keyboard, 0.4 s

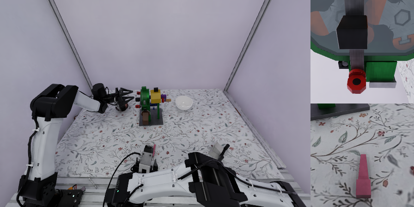R -36 560 226, 20 46 86, 97 1 -23, 47. L -156 443 579, 97 -1 24, 1 100 -1, 45. Camera 598, -1 67 74, 100 2 0

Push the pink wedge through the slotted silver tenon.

-
